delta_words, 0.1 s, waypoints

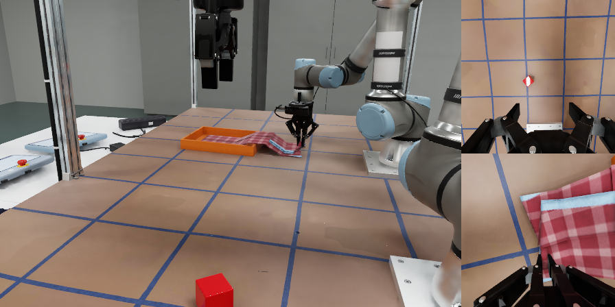R 284 417 1445, 1 100 0, -89 1 46, 12. L -18 82 597, 0 100 0, 24 0 97, 88. Camera 441, 0 31 95, 100 -1 0

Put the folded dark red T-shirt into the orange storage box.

R left 22 up 60 away 6 tipnear 2 ccw 4 tipright 5 close 12 L right 0 tipaway 0
